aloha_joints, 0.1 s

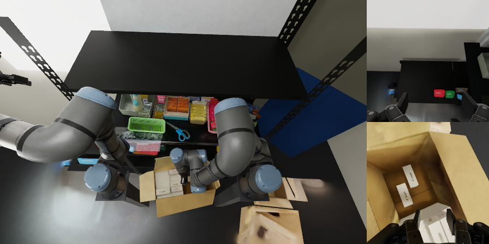R joints 1 -123 -133 -27 103 192, 67 -32 -140, -21 -22 -95, -96 22 16, 47. L joints -17 -81 -91 -89 63 71, 377 765 414, 48 0 -88, 0 -100 0, 88. Camera -174 17 1015, 51 -2 -86, 0 -100 2
[-0.294, -1.412, -1.595, -1.552, 1.094, 1.237, 1.00, 0.023, -2.152, -2.317, -0.466, 1.790, 3.342, 0.54]

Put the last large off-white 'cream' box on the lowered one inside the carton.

[-0.294, -1.412, -1.595, -1.552, 1.094, 1.237, 1.00, 0.144, -2.281, -2.022, -0.697, 1.684, 3.274, 0.55]
